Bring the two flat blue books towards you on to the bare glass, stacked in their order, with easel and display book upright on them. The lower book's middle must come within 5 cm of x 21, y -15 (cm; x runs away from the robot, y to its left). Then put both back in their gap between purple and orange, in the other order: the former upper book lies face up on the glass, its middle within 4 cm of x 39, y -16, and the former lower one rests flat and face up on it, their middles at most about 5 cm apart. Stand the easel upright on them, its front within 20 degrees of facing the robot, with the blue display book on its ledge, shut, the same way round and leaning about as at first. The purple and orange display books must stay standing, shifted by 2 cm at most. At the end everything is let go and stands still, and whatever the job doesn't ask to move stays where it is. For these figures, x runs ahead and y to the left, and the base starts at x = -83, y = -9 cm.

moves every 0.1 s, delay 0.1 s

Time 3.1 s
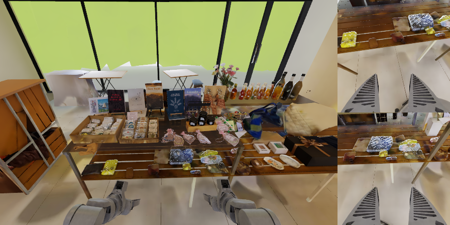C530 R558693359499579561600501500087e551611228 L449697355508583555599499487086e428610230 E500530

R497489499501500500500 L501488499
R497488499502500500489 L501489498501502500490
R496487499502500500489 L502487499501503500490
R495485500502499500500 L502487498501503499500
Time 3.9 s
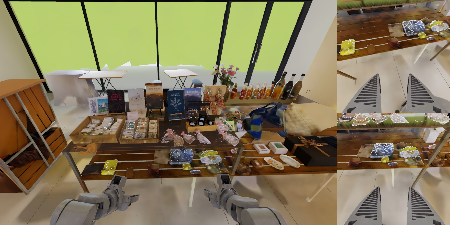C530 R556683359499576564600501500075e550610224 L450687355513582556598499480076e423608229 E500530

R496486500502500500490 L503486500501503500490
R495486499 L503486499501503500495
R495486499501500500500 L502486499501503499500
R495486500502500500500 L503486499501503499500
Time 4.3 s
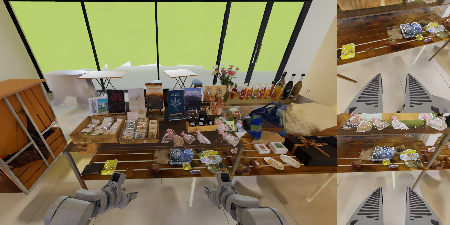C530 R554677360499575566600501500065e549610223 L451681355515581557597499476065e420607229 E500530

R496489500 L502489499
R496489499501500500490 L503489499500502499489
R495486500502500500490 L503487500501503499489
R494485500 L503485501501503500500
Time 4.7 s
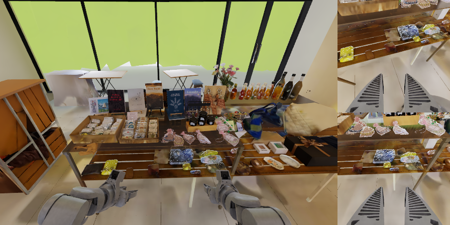C530 R553672360499573568600501500057e548609222 L452676355518580558596499473056e418605229 E500530

R494486500502500499500 L504485500501503500500
R495486500 L504485501501503499500
R496489500502500500500 L502488501
R495488500502500500490 L503488500501502500490
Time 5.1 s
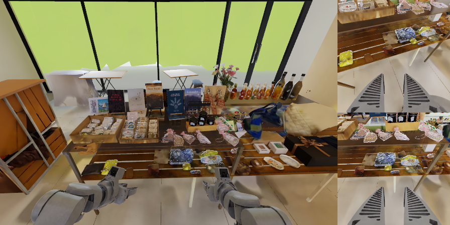C530 R551667360500572570600500500054e547609221 L453671356520579558595499469053e415604230 E500530

R493487500502500500489 L505486500501503499490e489494502
R493486501502500500495 L505486500501503499500e488493503
R494487500 L500486502501503501500
R494486500501500500500 L502485502501503500500
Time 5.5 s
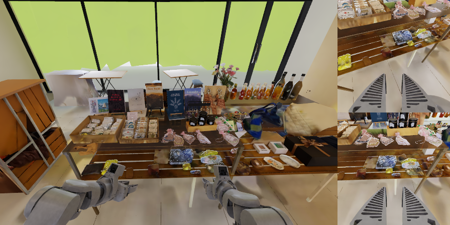C530 R548662361500570572600501500043e546608220 L455666356523578558594498465043e412602231 E500530

R495488501 L503487502
R494487502502500500490 L504488501501502500490
R492486502503500500490 L506487501501503499490
R492486502 L506486501501503499495
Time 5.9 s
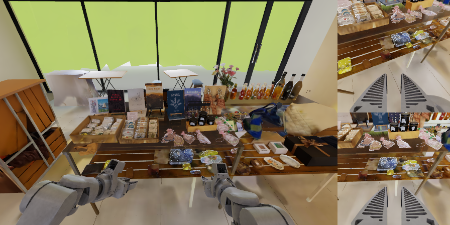C530 R546657361499569573600501500035e545608220 L456661357525577559593499462035e410601233 E500530

R493486502502500500500 L506486501501503500500
R492486502 L506486501501503500500
R493488502502500500500 L505488501501503499500
R493488502502500500489 L505488501501503499489
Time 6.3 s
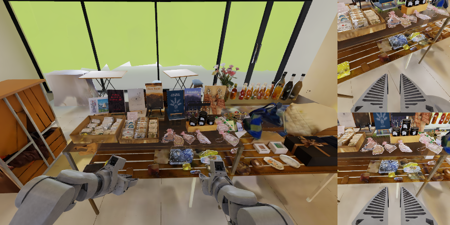C530 R543653361499567574600501500032e543607219 L458656357528576559591499459033e408600235 E500530

R492487502503500500489 L507487502501503500489
R491487502 L507487502501503500500
R491488502502500500500 L503487503501502501500
R491487502 L504487503501502501500
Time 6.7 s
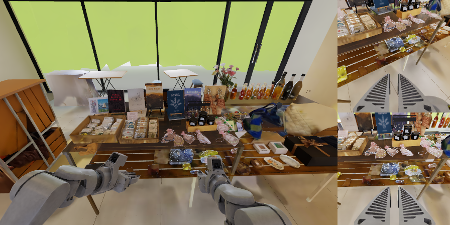C530 R539648362499565576600501501021e542606219 L462651357532575558589498455021e404597237 E500530

R493489502502500499500 L501489504
R492489503502500499490 L502489504502502501490
R490489503503500500490 L504489504502502500490e495496505
R489489503 L509488503502503499500
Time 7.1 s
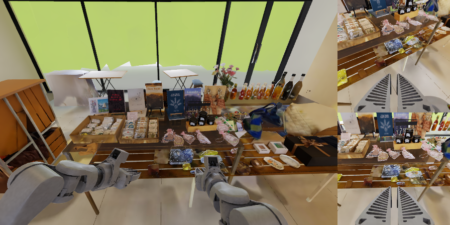C530 R536644363499563578600500501013e541606219 L464647358533574558588499452013e399593240 E500530

R489489503502500500500 L509487504501503500500
R488489503502500500500 L510487503501503500500
R491491503 L504491504
R493493503502501500490 L506494501501502500490
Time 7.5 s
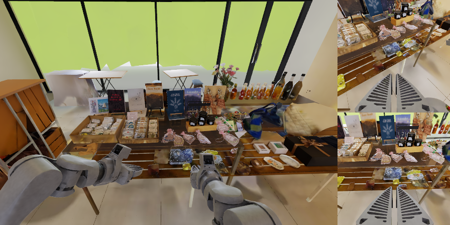C530 R531641363499561579600501501010e539605218 L468642360535573559586499449010e397591244 E500530

R493495502502500500490e503501500 L505495501501502500490
R493497501e504502501 L507496501
R494497501 L508496501500502499500e492490506
R492496502 L506496501e489486506
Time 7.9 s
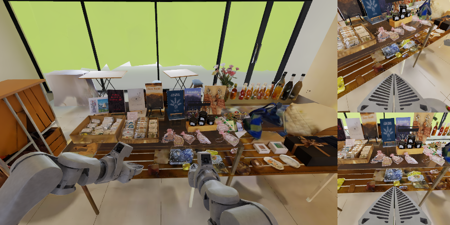C530 R529639364499560580600501500000e539605218 L470640360537572558585499447000e396590245 E500530

R493497501501500500500 L500496504501501501500
R495497501 L503497502
R496498501 L504497501
R496499501 L504497501e490486504
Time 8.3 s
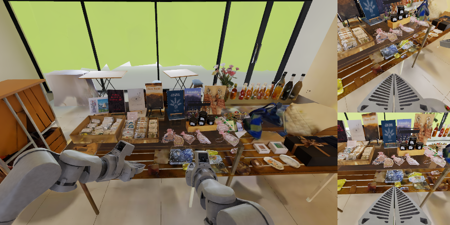C530 R527638365499559581600501500000e539605219 L471639361538572558584500446000e393586248 E500530

R496498501 L504498500501501500500e487481504
R496497501 L497498504
R497497501e505502500 L501500499
R497498501501500500500e506502500 L503499499e491486504
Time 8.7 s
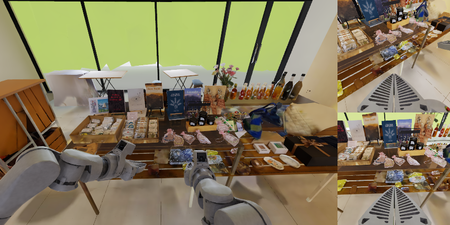C530 R526637365499559581600501500000e538605219 L472638361538572559584500445000e390582249 E500530

R497498501 L504499500500501500500e489480506
R496498501 L498498504
R495499500 L500498502
R495499500 L503498500e492485504
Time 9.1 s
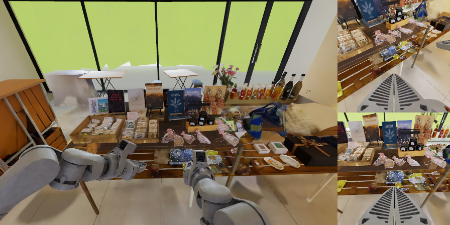C530 R525637365499558581600501500000e539605219 L473637362538572558583500445000e387577251 E500530

R495498500 L503499500500501499500e490480505
R496498501501500500500 L499497503
R497498501
R498498500
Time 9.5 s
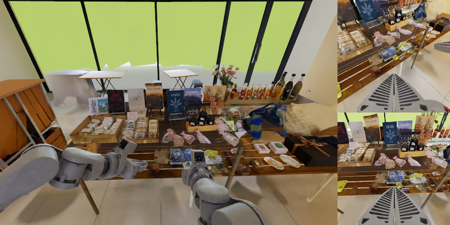C530 R524636365499558582600501500000e539605219 L474636362539571558583500444000e385573252 E500530

R499500500e504502500 Le497492503
Re505502500 Le497492503
L499499502
hold
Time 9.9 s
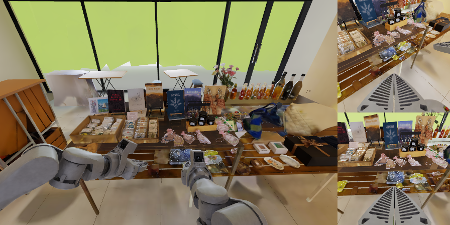C530 R523636365499558582600501500000e539606219 L474636362540571558583500444000e384572252 E500530

hold
hold
hold
hold
